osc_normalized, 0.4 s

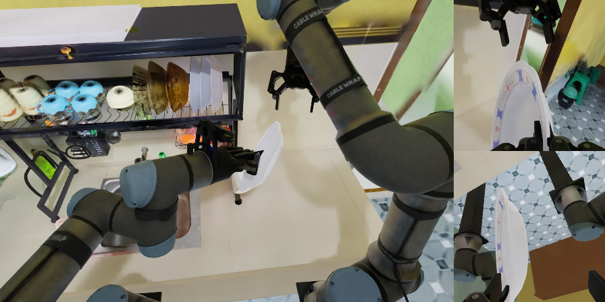R 385 -204 847, -65 16 -74, -38 -92 13, 88. L 271 -95 813, 50 -79 -36, -75 -60 28, 6. Camera -124 -4 1261, 67 -2 -74, -6 -100 -3

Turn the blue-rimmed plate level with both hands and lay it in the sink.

[-0.001, 0.031, 0.015, 0.009, 0.051, -0.020, -1.00, -0.022, -0.015, -0.018, -0.002, 0.018, -0.033, 0.99]
